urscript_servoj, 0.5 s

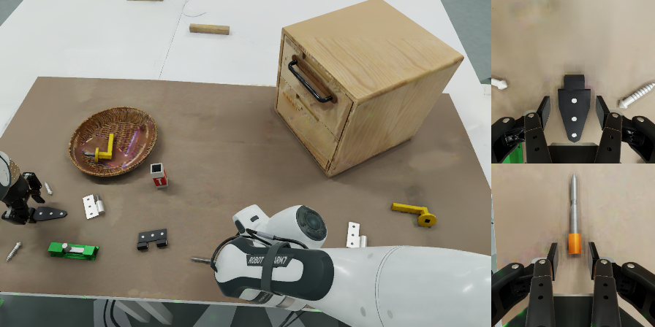R joints 32 -1 28 -148 70 167 -89, 271 58 26, 6 49 -87, 99 -12 0, 34. L joints 13 -3 15 -144 2 141 -64, 394 610 23, -2 1 -100, 100 3 -2, 60. Camera -2 -3 862, 57 3 -82, 5 -100 0
servoj([0.5523, -0.0160, 0.4937, -2.5894, 1.2242, 2.9168, -1.5465]) # right
rq_move(156) # right
servoj([0.2255, -0.0482, 0.2594, -2.5162, 0.0389, 2.4567, -1.1091]) # left
rq_move(80) # left

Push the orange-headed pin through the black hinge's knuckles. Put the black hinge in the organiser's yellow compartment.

servoj([0.5587, 0.0317, 0.4938, -2.5608, 1.2342, 2.9404, -1.5634]) # right
rq_move(192) # right
servoj([0.2204, -0.0205, 0.2568, -2.5210, 0.0052, 2.4827, -1.0811]) # left
rq_move(105) # left
